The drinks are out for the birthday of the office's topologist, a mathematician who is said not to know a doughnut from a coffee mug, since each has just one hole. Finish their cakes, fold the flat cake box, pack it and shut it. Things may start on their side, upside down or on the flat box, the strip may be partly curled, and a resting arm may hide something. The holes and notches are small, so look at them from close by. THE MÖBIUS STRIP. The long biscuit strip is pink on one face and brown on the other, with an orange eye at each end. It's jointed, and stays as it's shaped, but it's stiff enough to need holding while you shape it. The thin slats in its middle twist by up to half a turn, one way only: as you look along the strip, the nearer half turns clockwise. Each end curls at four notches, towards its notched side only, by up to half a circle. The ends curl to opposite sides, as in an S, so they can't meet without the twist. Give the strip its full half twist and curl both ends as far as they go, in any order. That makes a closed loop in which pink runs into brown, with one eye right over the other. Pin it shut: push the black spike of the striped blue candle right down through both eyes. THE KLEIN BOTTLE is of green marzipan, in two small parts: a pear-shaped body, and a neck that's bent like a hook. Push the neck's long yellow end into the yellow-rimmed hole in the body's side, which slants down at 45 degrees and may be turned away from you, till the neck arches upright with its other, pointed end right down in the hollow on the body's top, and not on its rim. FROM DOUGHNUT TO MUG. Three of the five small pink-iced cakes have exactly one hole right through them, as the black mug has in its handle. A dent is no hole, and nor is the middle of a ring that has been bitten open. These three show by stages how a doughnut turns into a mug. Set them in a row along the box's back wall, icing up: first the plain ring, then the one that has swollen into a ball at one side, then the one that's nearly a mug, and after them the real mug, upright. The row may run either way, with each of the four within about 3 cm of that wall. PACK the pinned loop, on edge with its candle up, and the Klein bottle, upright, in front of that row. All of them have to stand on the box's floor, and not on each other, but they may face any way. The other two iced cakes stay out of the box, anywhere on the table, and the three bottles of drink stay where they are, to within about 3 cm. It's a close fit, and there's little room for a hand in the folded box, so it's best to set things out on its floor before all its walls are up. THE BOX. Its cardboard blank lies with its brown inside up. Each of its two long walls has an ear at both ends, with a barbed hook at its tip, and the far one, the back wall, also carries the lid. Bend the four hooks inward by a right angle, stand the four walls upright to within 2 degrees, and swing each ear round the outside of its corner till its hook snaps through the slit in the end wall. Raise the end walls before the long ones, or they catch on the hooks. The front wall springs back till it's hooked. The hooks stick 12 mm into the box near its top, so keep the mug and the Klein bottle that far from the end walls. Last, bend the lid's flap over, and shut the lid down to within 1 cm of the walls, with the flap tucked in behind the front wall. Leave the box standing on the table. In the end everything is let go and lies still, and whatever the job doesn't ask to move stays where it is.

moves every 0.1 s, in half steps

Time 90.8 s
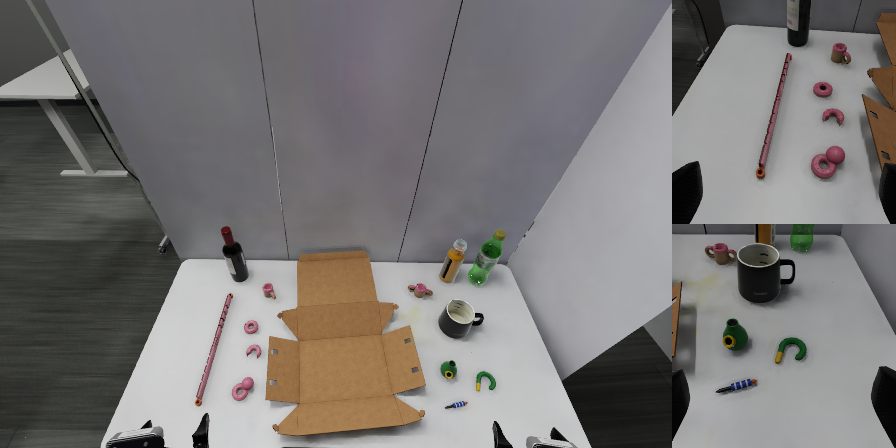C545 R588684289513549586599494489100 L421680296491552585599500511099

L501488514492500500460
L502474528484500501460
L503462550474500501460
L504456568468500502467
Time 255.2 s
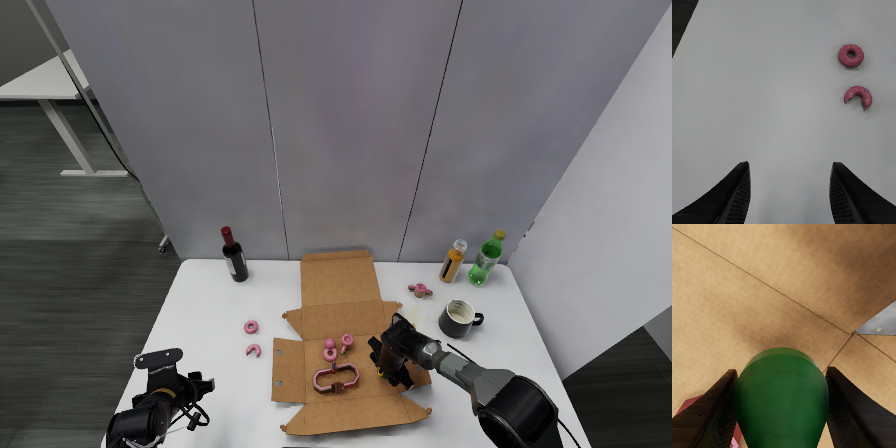C545 R530725331498600506559506420044 L417687317488580559598500520044

R470514494494514500500
R474512495494510500500
R478508495496508500500
R480506495496508500500
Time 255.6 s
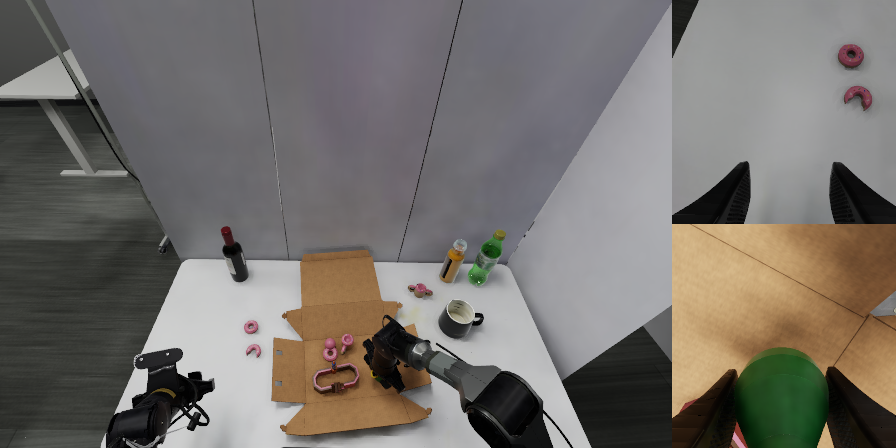C545 R527728330499600504555503416044 L417687317488580559598500520044

R480504495496508500500
R480504495496506500500
R482504495496506500500
R488500495
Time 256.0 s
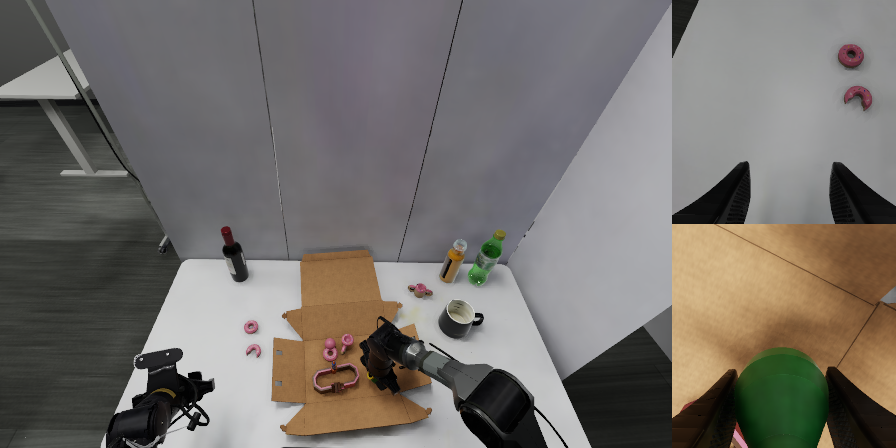C545 R524730330500600503552502415044 L417687317488580559598500520044

R492496496
R494494496
R494494496
R494494496
R494494496
R494494496
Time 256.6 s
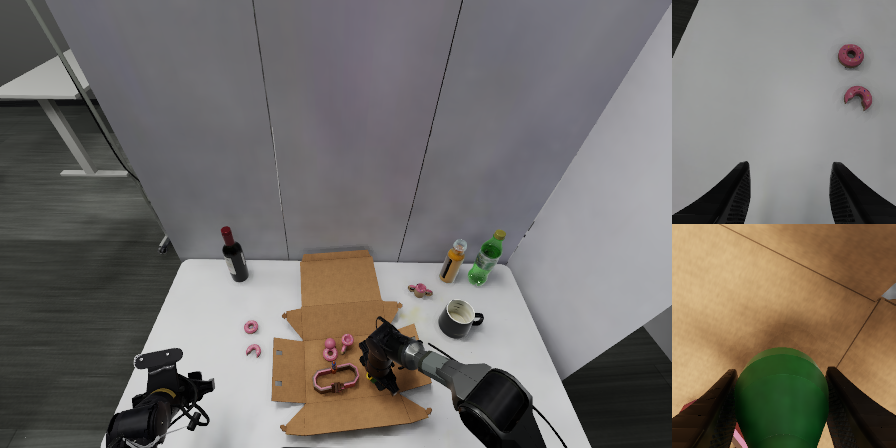C545 R524730330500600502552502415044 L417687317488580559598500520044

R496494498
R496496498
hold
hold
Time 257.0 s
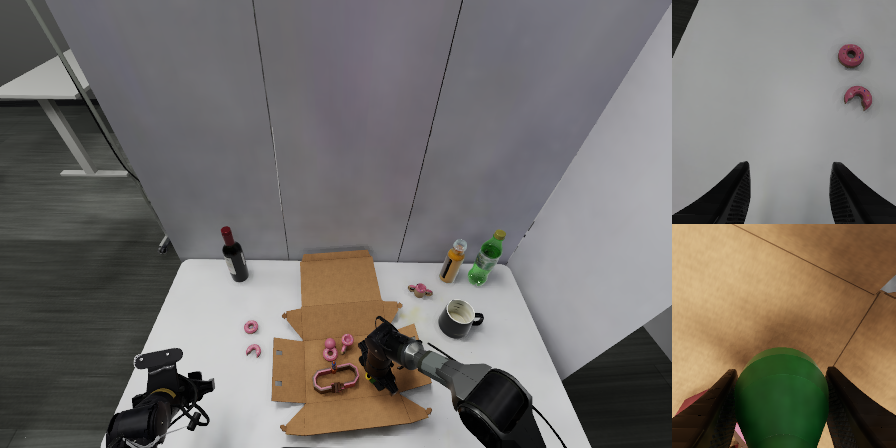C545 R523730330500600502551501414044 L417687317488580559598500520044

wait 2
R500510500
R500520500498502502500
R500520500
R500522502
R500522500
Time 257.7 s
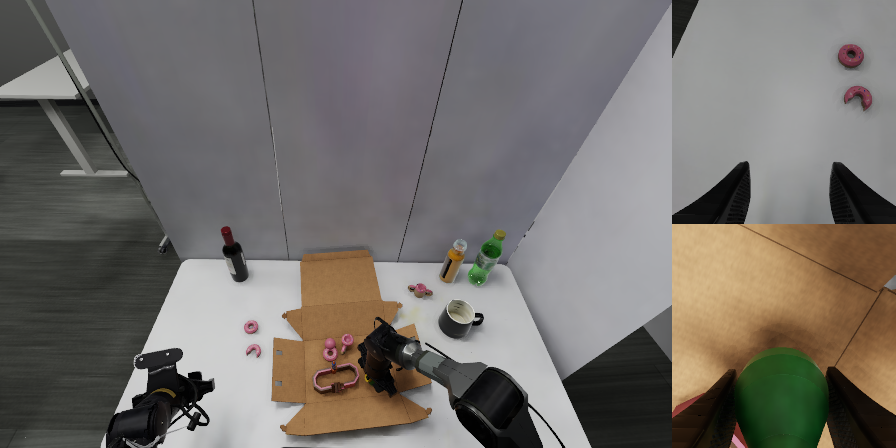C545 R523732329500600500551500414044 L417687317488580559598500520044

R500524500
R502522500
R502522500
R502522500
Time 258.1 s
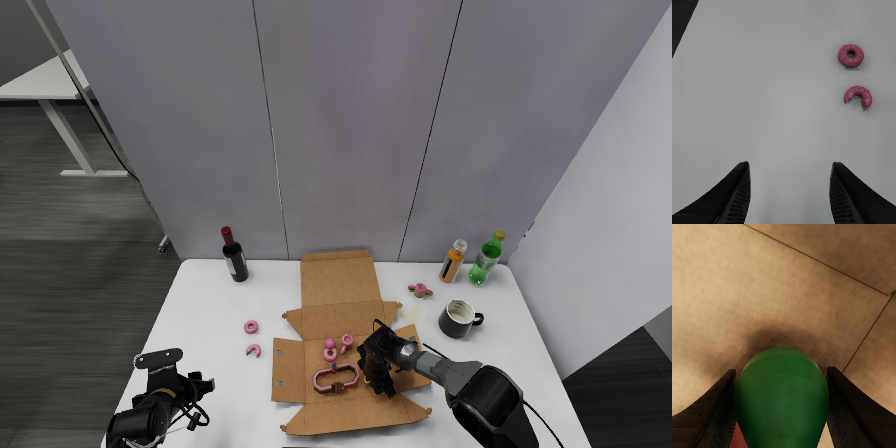C545 R523735329500600500551500414044 L417687317488580559598500520044

R502518500
R504512500
R504506500
R504504500
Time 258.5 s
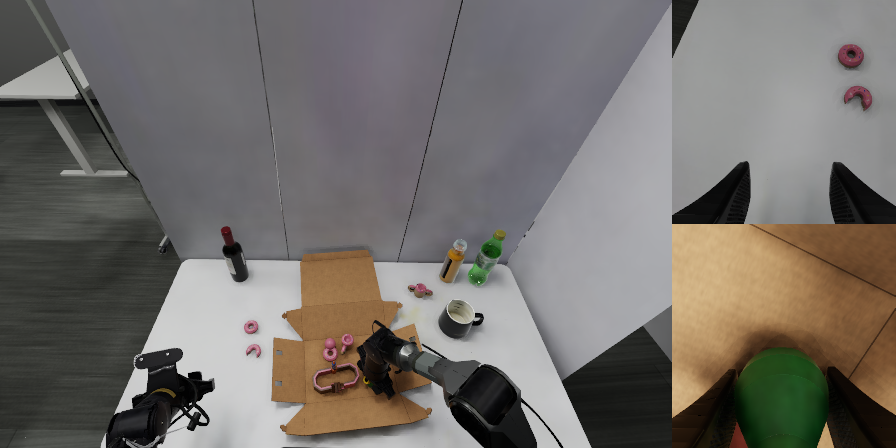C545 R523737329499600501551501414044 L417687317488580559598500520044

R504504500
R504504500
R502504500
hold
hold
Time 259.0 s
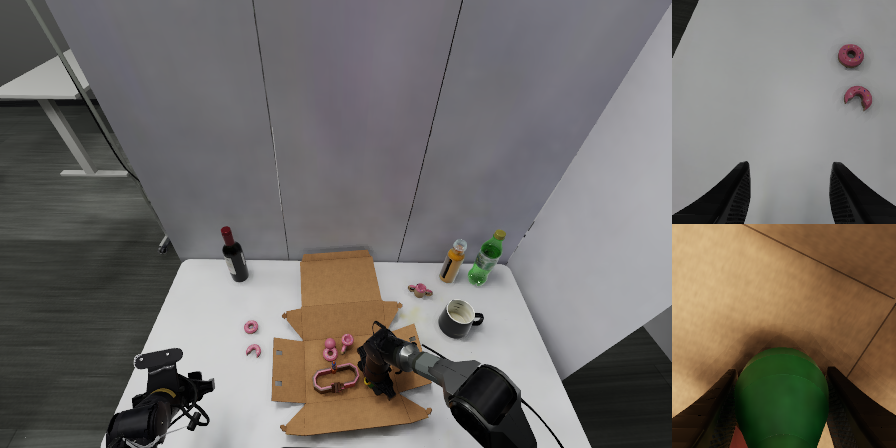C545 R523737329499600500551500414044 L417687317488580559598500520044

R502502500500500502514
R502502500500500502511
R502500500500500502506
hold
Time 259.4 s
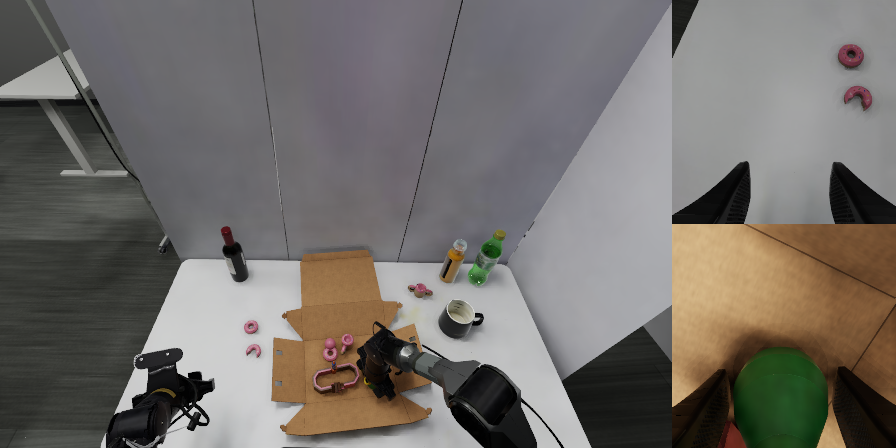C545 R523737329499600500551501414055 L417687317488580559598500520044

hold
R502500502
R502498504
R502498502
R502498502
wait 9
R500488500 L503508522492502496525
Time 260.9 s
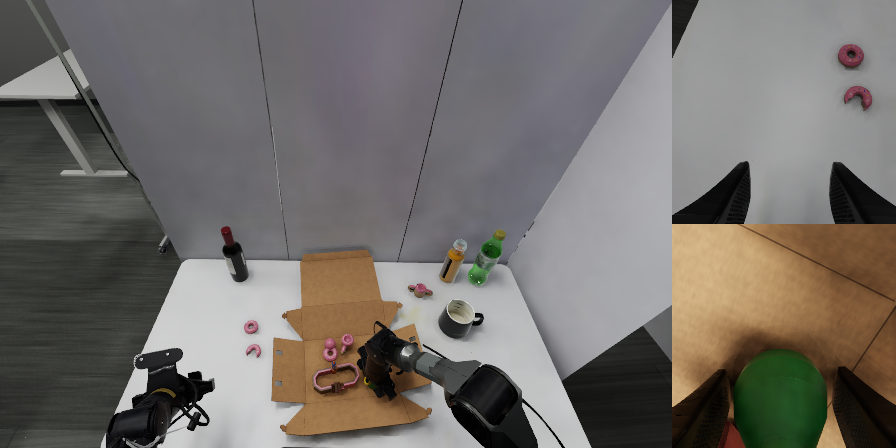C545 R523737329499600500551501414055 L417688317488580559598500520049

R502478498 L508514544482502493525
R502464500 L512524565473500489514
R504454500 L514528575469496488500
R504456500 L512530565471496490500
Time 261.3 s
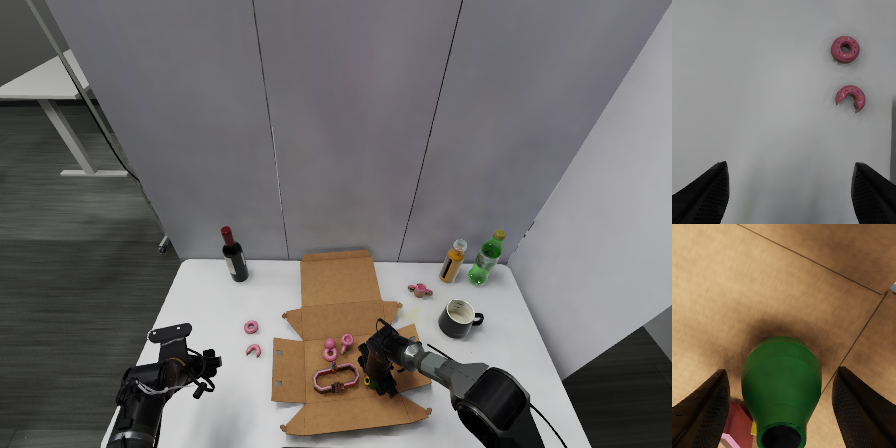C545 R523732329498600501551502414055 L419691328493588546598496521068

R510452501500498500500 L512532563473492491500
R516450503502496500500 L515540561471490492500
R520446505502494502500 L518540565471488490500
R514462505 L512530541478492493500
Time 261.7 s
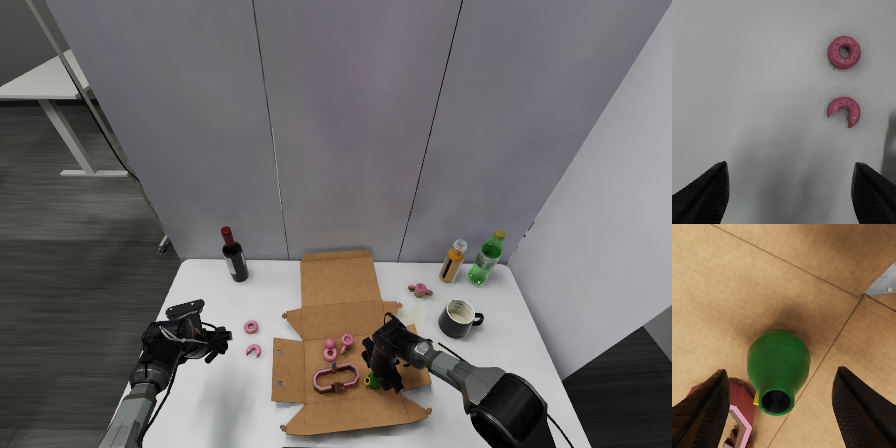C545 R526724330497600503552504415055 L421698340497594533596494527068

R526460507504492502500 L514532541480490495500
R539456508508490504500 L519536547478486493500
R552448507510486503500 L523544559475480491500
R542462504506490502500 L518534541482484495500
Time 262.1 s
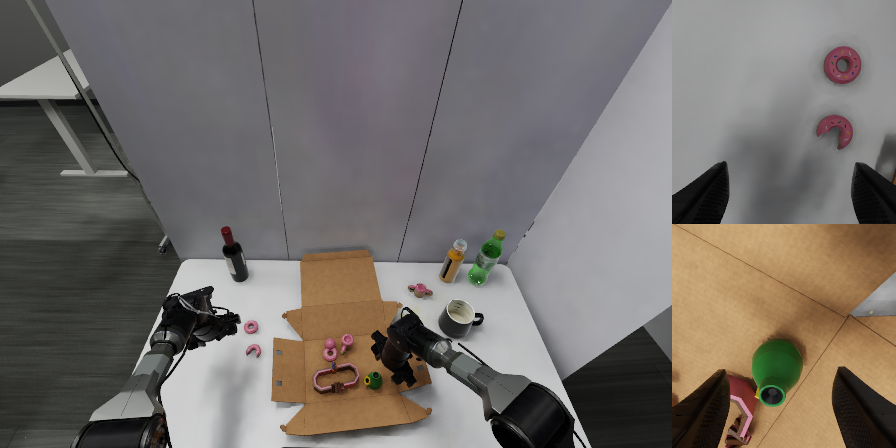C545 R531717331493599507556510418055 L423704349498597522593494535068

R548464501508488502500 L520534539482484495500
R558460501510484499500 L522538543482480495500
R570452500514482501500 L525546553480476495500
R554462503512484501500 L522538537484482497500
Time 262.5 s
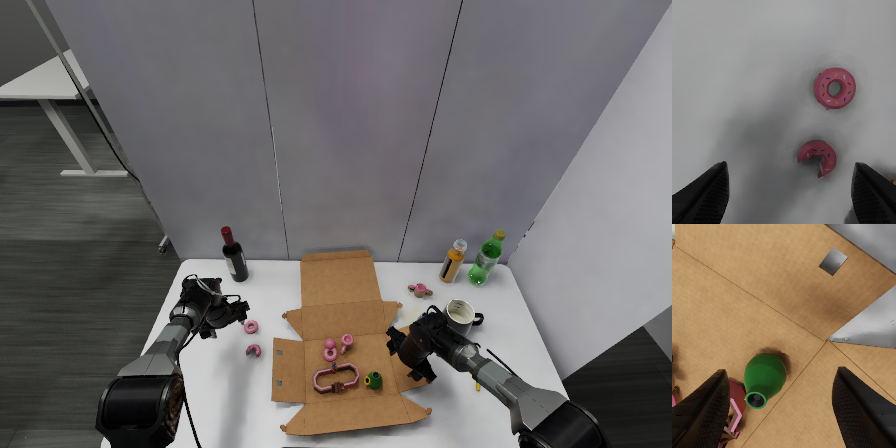C545 R541710332491599513562516423055 L426711359499599514589494546068

R556462501514484499500 L524538535484480497500
R562462496516482497500 L526538539486478497500
R572454496518480497500 L529544546484474497500
R556464499516484497500 L524536533486480499500
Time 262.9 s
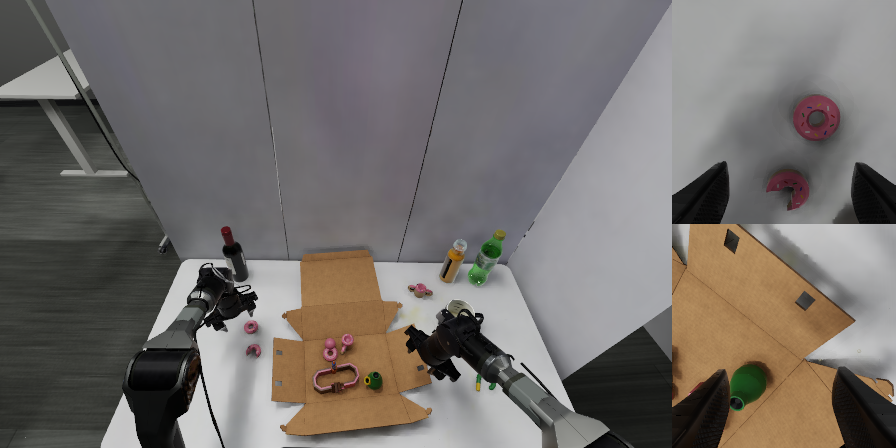C545 R551703331489597520568522430055 L429718367499600508582496557068

R558466497518484495500 L522532527488482499500
R564464492520482493500 L523530525490482499500
R574458492522480491500 L524532529490482499500
R552470495518484491500 L519524517490486499500
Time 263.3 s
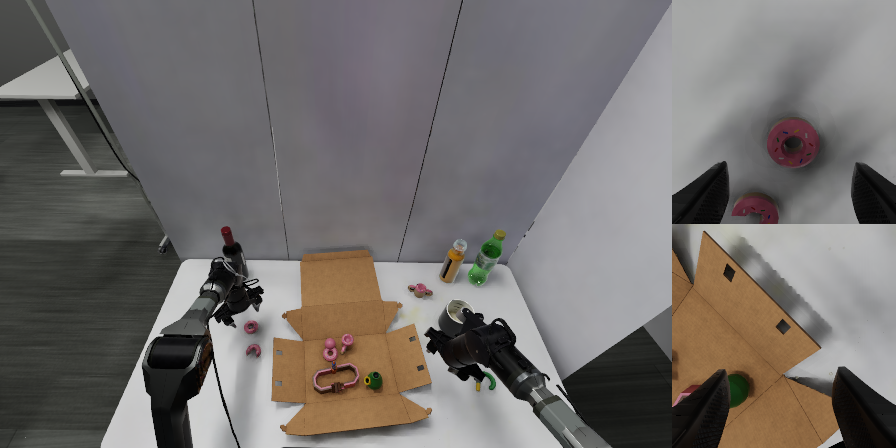C545 R561697329489595529574527439055 L431724374499600504576498565068

R554472491517484489500 L514512501492494498500
R561470485519482487500 L510500491494498500500
R569468482521482485500 L507496490
R571468474523480481500 L507496490
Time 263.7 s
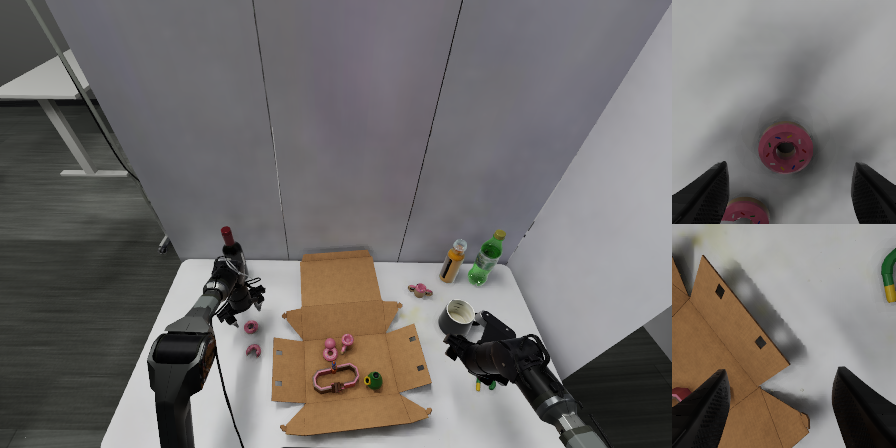C545 R571692325492592538581529448055 L432725374500600502574499567068

R572470468523480477500 L508496492
R562476470521482477500 L506496492
R562480466521480475500 L505496490
R562482460520480471500 L505498490
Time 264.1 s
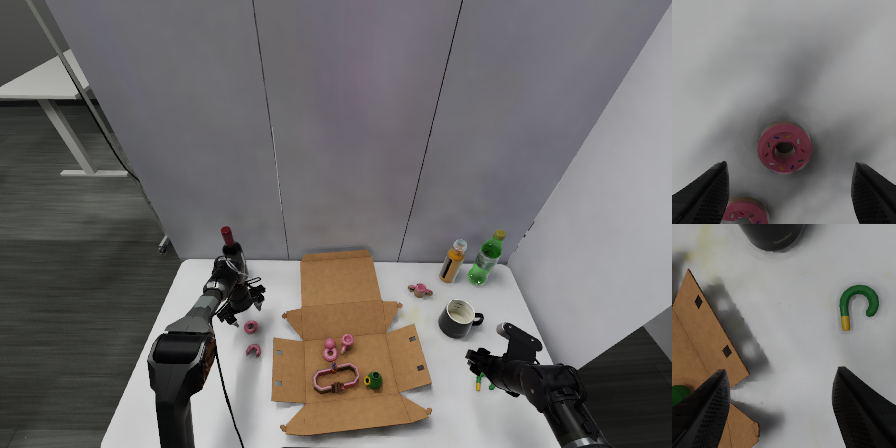C545 R581688319498588548588524459055 L432725375500600503574499567068

R552486467517484475500 L505498490
R542490468513486475500 L505498490
R538492470511488475500 L505498490
R534494470511488477500 L505498490
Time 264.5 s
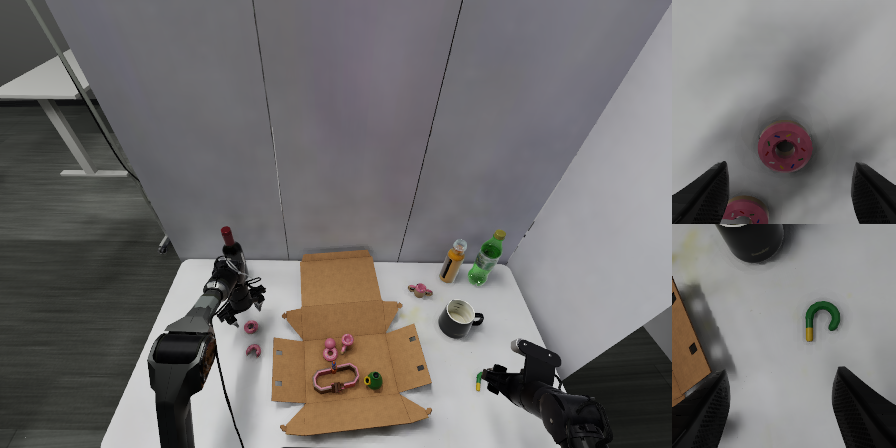C545 R588687312505584554593515467055 L432725374500600502574499567068

R531496476509490479500 L506498492
R519496489507494486500 L504498494
R514498491505496490500 L500498496
R512498491506496492500
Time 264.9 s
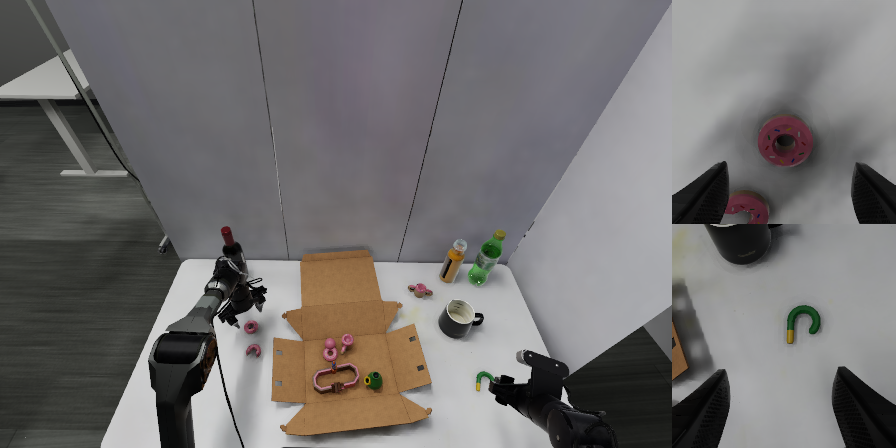C545 R591687309509582557595509471055 L433725374500600501575500567068

R513498489503496490500
R512498491503496490500
R512498491503496490500
R511498489503496490500
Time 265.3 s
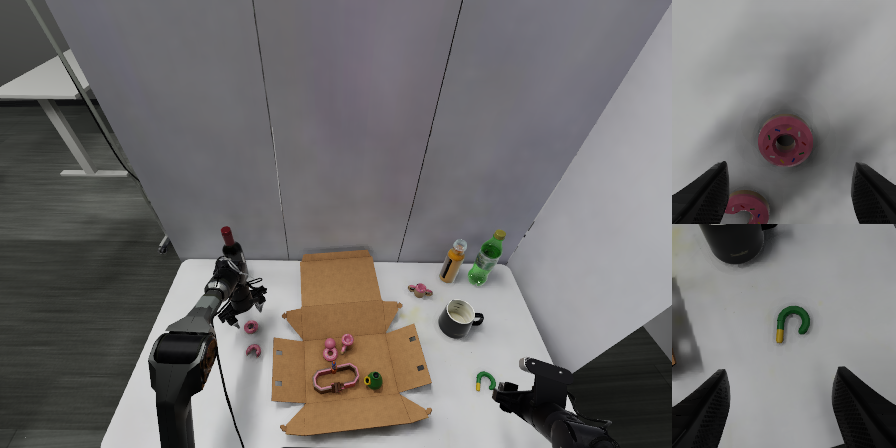C545 R593687306512580558596506473055 L433725373500600501575500567068

R510498493504496492500
R506498500504498494500
R504496504
R504496506
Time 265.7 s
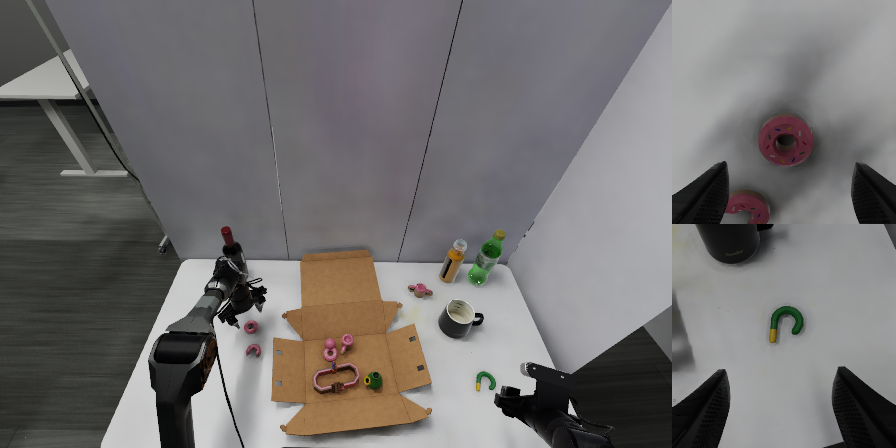C545 R594688305513579559597503474055 L433725373500600501575500567068

R502494506
R502496506
R502496504
R502494504
R502494506
R502494506
R502496506
R502496506
R502494506
R502494506
R502496506 L500514500
R502496506 L500530500
R502496506 L500544500
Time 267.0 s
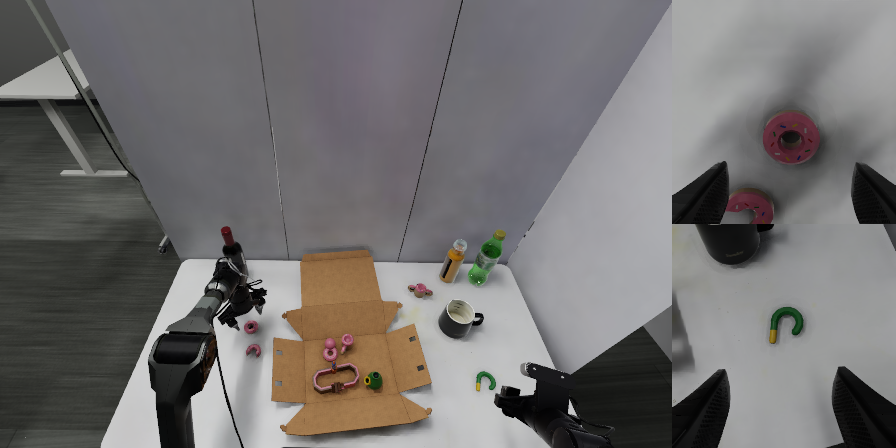C545 R594688305513579560597503474055 L433726372500600500575501567068

R502494506 L500550504
R502496506 L500550506
R502496506 L500546504
R502496506 L500540504
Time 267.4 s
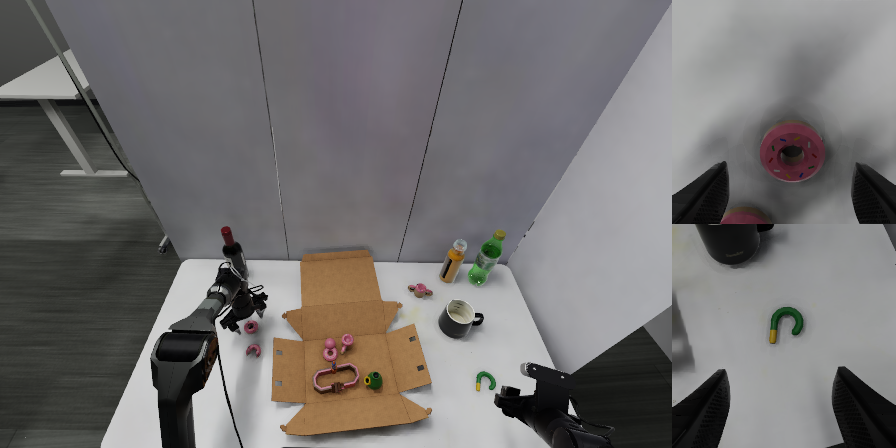C545 R594688305513579560597503474055 L433732372499600500575500567068

R502496506 L500534504
R502496506 L500532504
R502496504 L500526504
R502496502 L500528504
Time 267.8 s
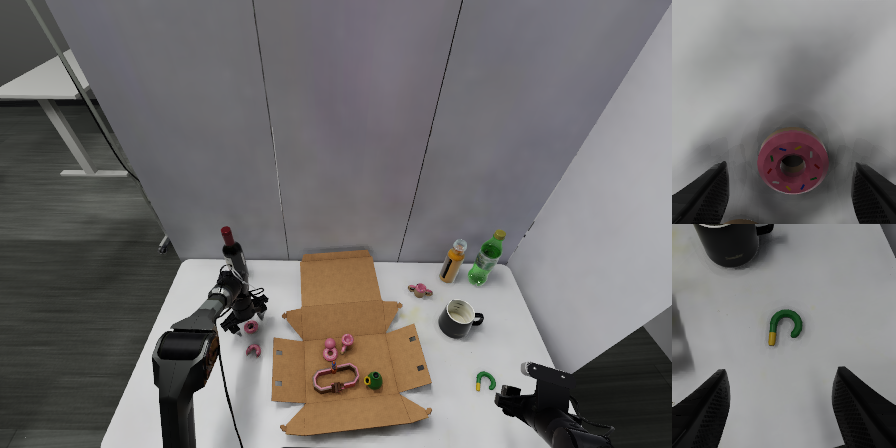C545 R594687305514579560597503474055 L433735372499600500575500567068

L500530504
L500530504
L500524504
L500518502
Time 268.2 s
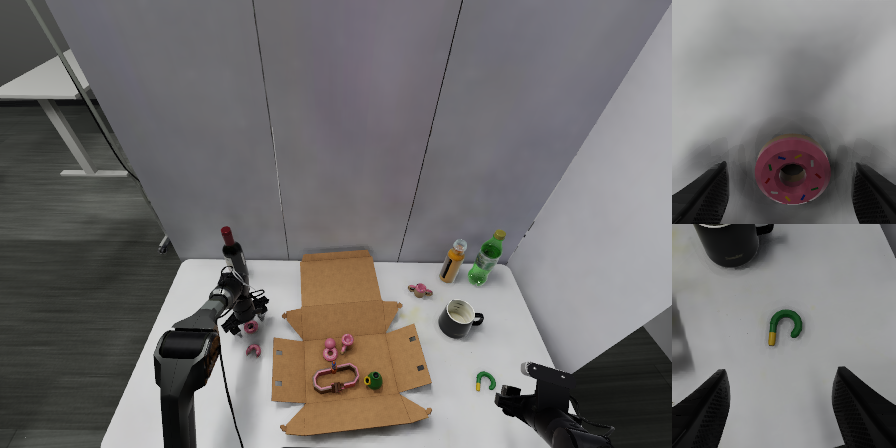C545 R594687305514579560597503474055 L433737372499600500575500567068

L500514502
L500514502
L500514504
L500514504
L500514504
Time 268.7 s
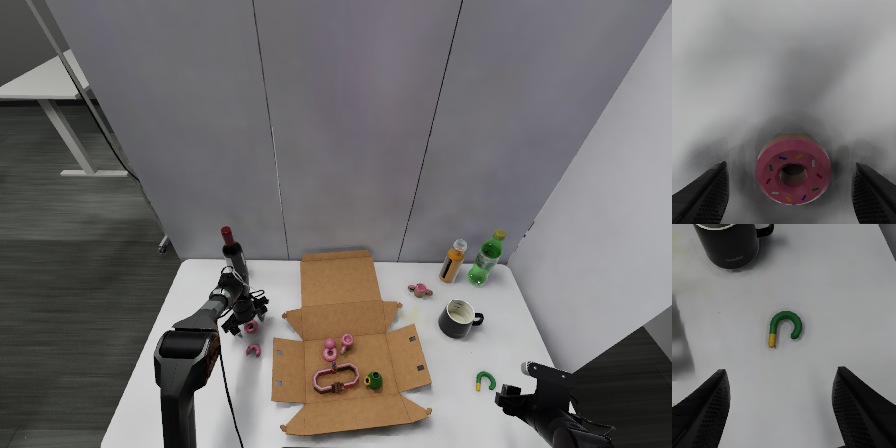C545 R594687306514578561597503474055 L433737372499600500575500567068

L500514504
L500514504
L500510504
L500506502
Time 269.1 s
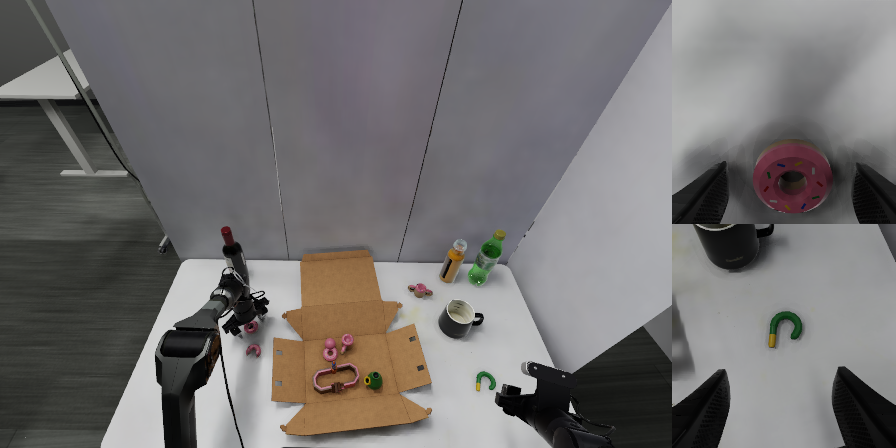C545 R594687306514578561597503474055 L433738372499600500575501567068

hold
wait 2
L500500500500500500495
L500500500500500500495
L500500500500500500490
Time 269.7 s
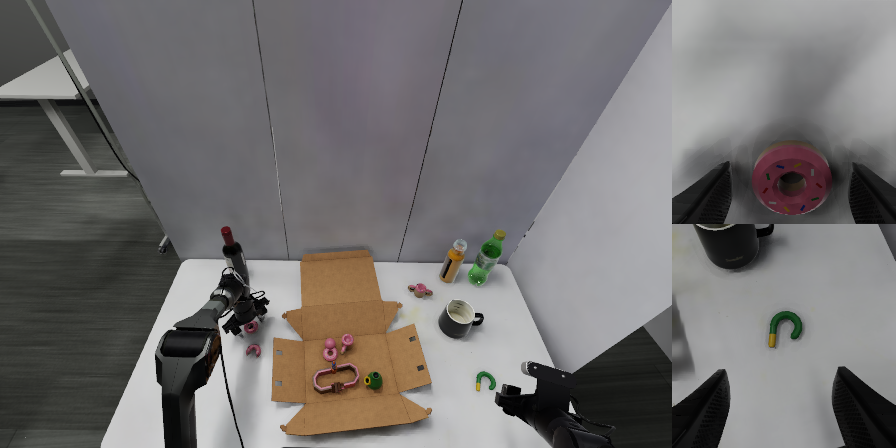C545 R594687306514578560597503474055 L433738372499600500575500567063

L500500500500500500490
L500500500500500500490
L500500500500500500490
L500500500500500500490
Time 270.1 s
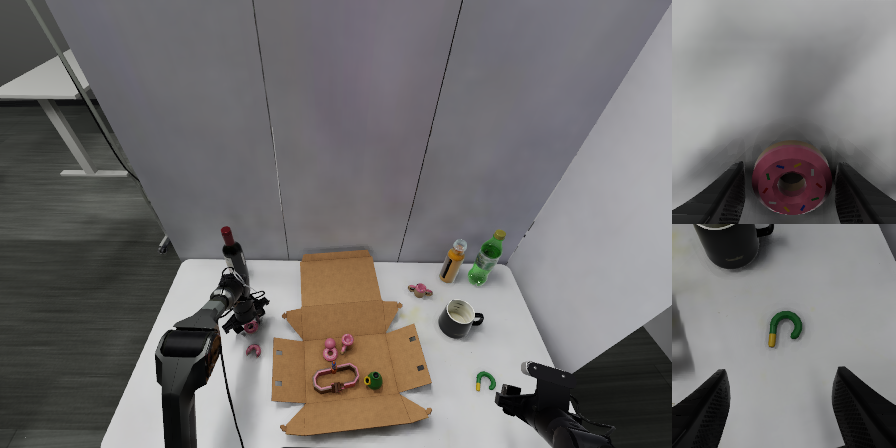C545 R594687306514578560597503474055 L433738372499600500575500567048

L500500500498500500490
L500500500498500500490
L500500500500500500490
L500500502500500500495
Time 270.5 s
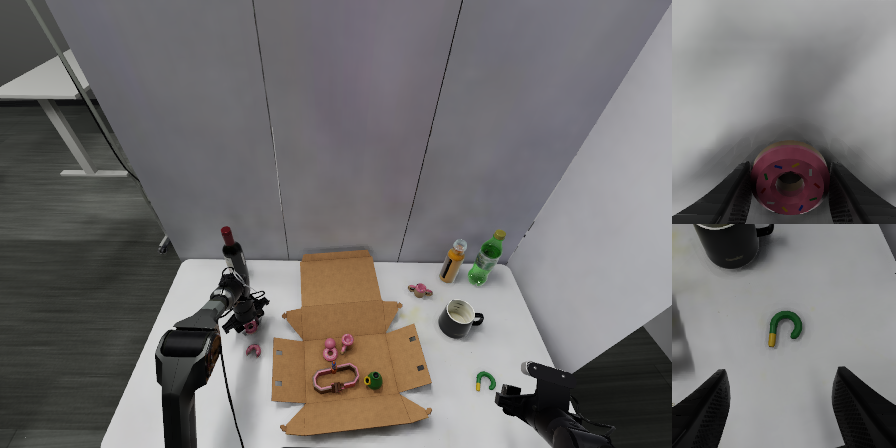C545 R594687305514579560597503474055 L433738372499600500575500567043

L500500502500500500495
L500500500500500500495
L500500500500500500505
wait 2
L502482500
L502464500
L508442496
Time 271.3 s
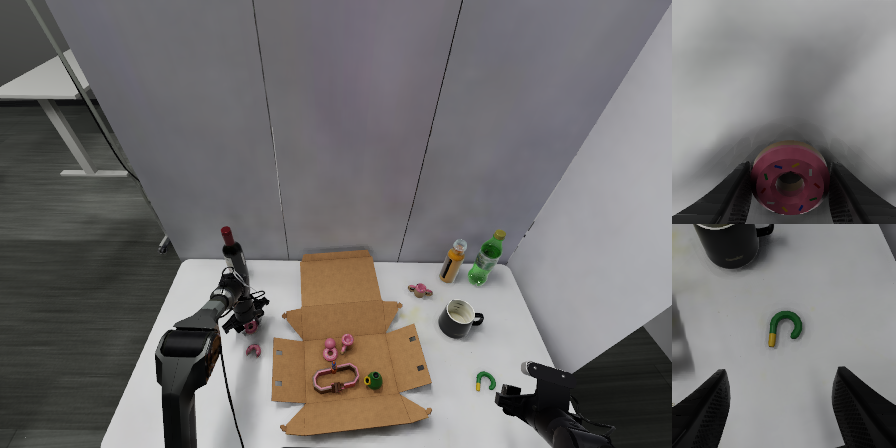C545 R594687305514579560597503474055 L433737372499600499575501567043

L516420493502496498500
L537410480504492498500
L556410469506488498500
L572430460506484496500
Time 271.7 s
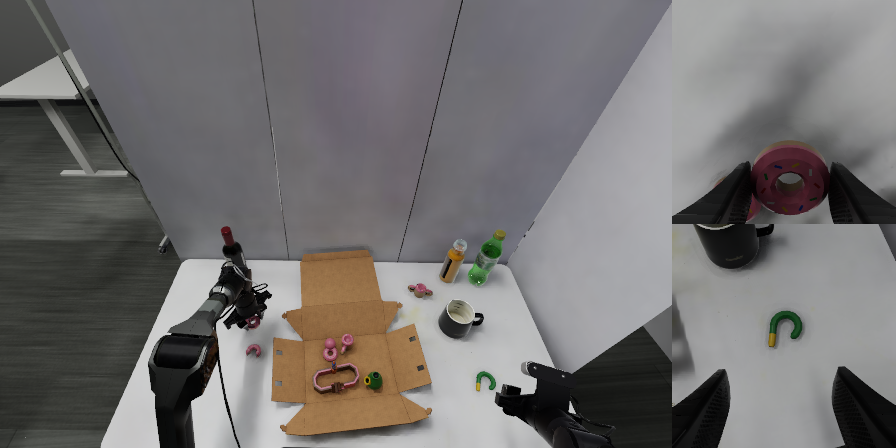C545 R594687305514579560597503474055 L438725370500600502572499570043

L577448454504482496500
L576462454502482494500
L580474457502480494500
L582480461502478494500
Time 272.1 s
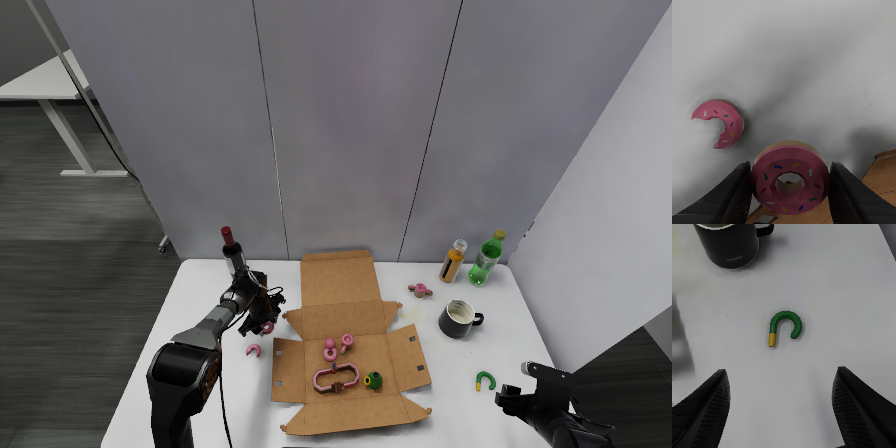C545 R594687305514579560597503474055 L450721362501600502565498576043

L586486463500478494500
L586496467500478492500
L589504471500478492500
L587510473500478494500
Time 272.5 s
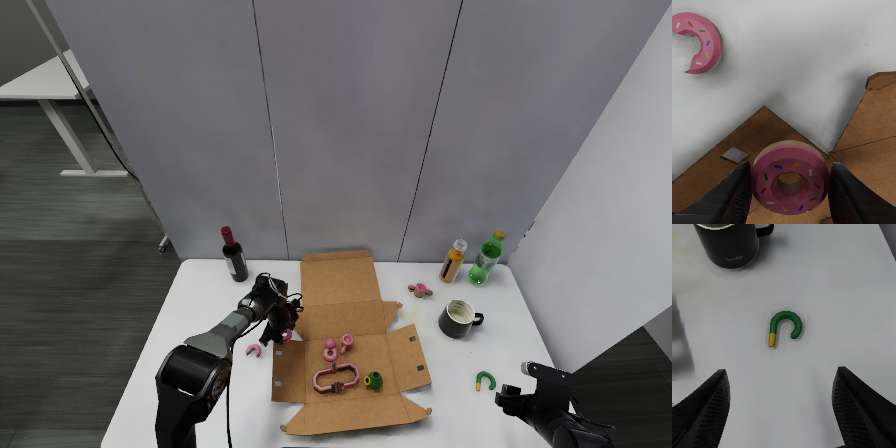C545 R594687305514579560597503474055 L464721357502600502556497583043

L581516479498480496500
L569524484496482496500
L559524489496484496500
L550518495498488496500
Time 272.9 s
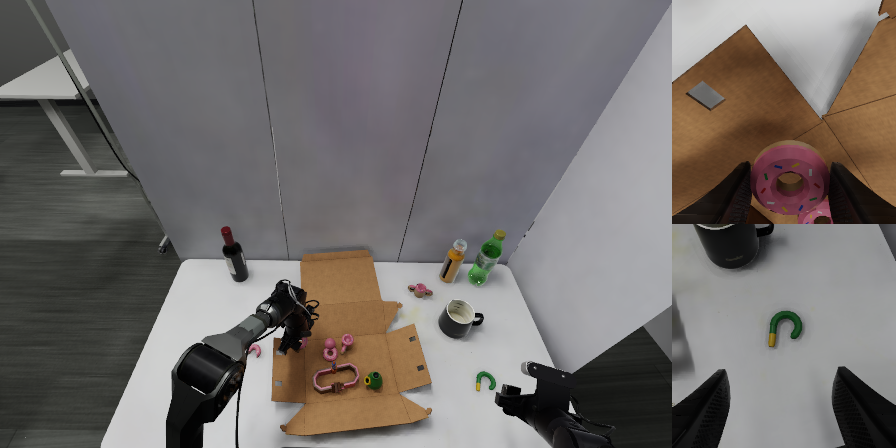C545 R594687305514579560597503474055 L474726354503600500548499588043

L538510498500490496500
L532508500500492498500
L528506500500494498500
L526506501
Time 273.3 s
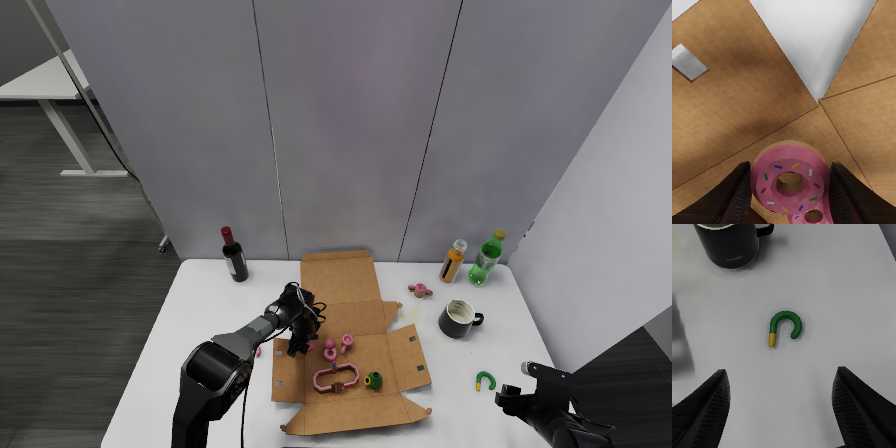C545 R594687305514579560597503474055 L478728353503600499545500589043

L524506501500496498500
L524504503
L524504503500496498500
L522504503
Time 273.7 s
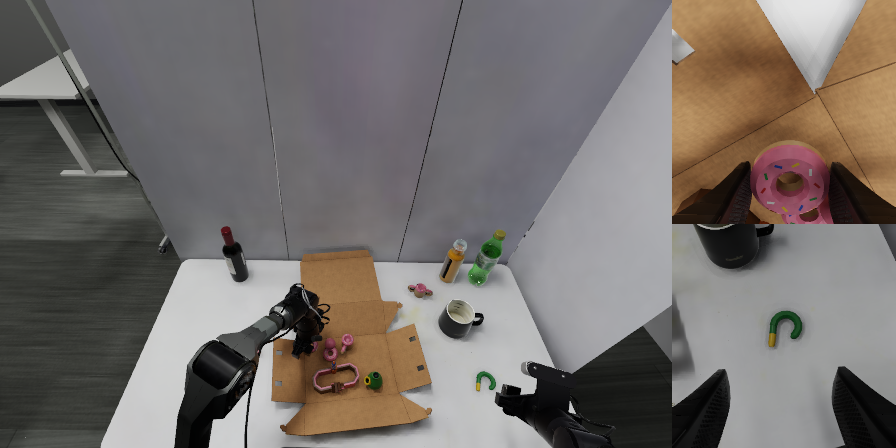C545 R594687305514579560597503474055 L480729353503600499544500590043

L518502501
L512498501
L510496501
L510494503
L508494504
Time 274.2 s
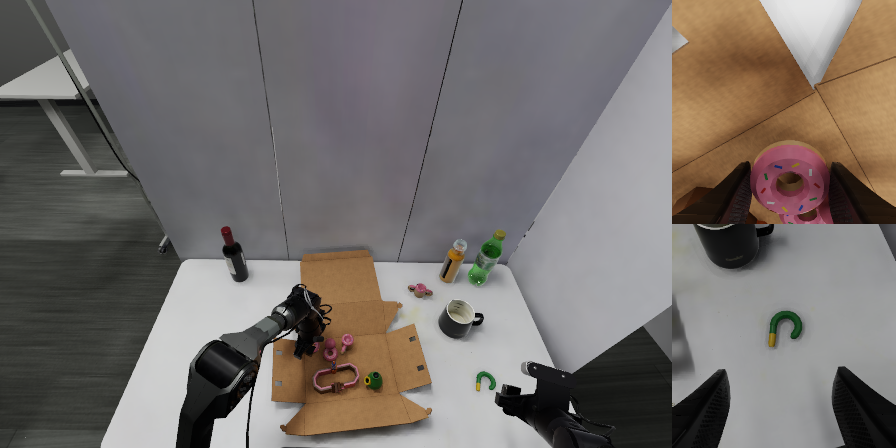C545 R594687305514579560597503474055 L481730353502600498543500590043

L508494502
L508496502
L508496502
L508496502
L508496502
L508496502
L508496500
L506496500
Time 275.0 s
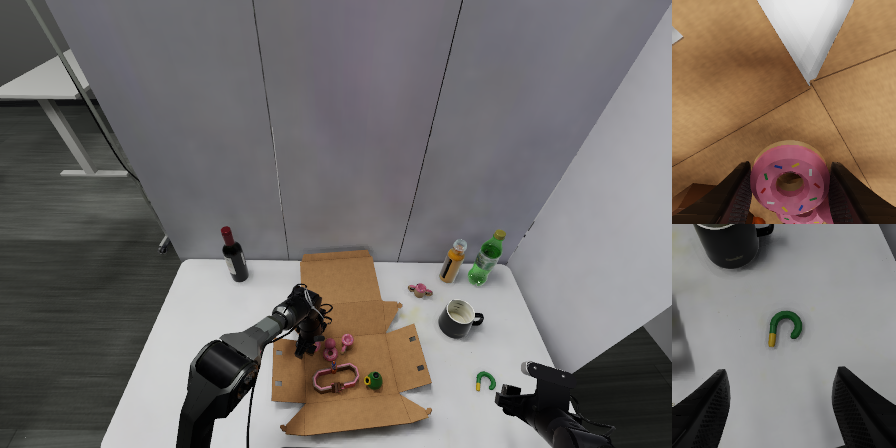C545 R594687305514579560597503474055 L482730353503600499543500590043

hold
hold
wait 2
L500512500498498498500
L498524500
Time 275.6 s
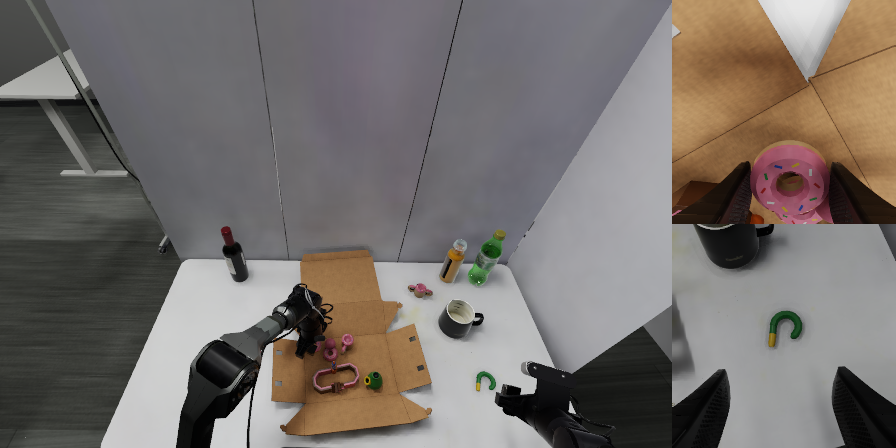C545 R594687305514579560597503474055 L482730353504600499543500590043

L498522502
L496524500500498498500
L492524498
L492526498
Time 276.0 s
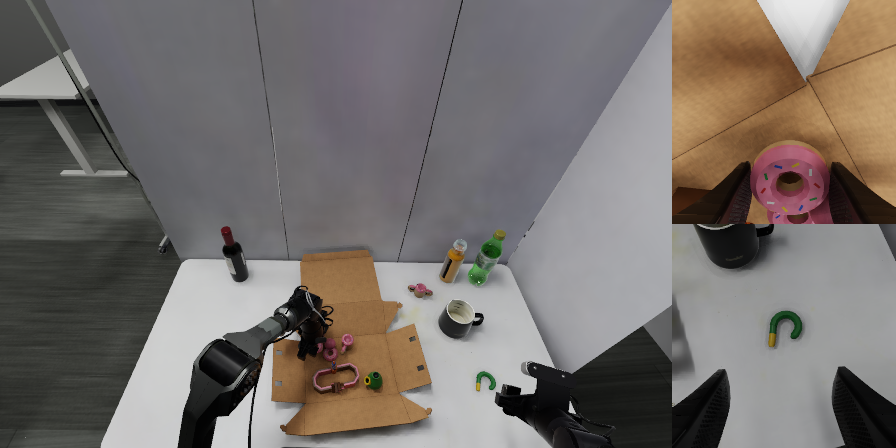C545 R594687305514579560597503474055 L483733354505600499542499591043

L492526498
L492524496
L492524496
L492520496
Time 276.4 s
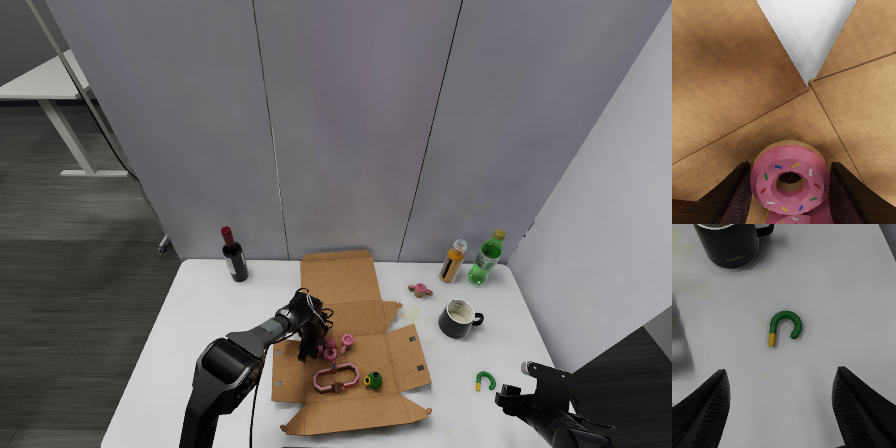C545 R594687305514579560597503474055 L483736354505600499541498591043

L490514499
L490508497
L490506497
L490506497
L490506497
